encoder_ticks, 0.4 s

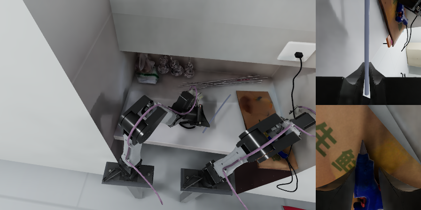R joints -59 101 59 -12 -10 -17, 229 -516 50, 46 -41 -79, -63 -77 4, 36. L joints -38 103 44 27 37 -45, 246 -175 79, 16 -89 -42, -35 -45 82, 6. Camera -183 49 896, 54 3 -84, 8 -100 2
1376,3196,2722,1914,1932,1854,36,1613,3218,2549,2359,2468,1541,6

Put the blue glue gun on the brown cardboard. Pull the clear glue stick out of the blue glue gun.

1377,3199,2724,1913,1934,1855,0,1616,3244,2547,2376,2476,1498,0
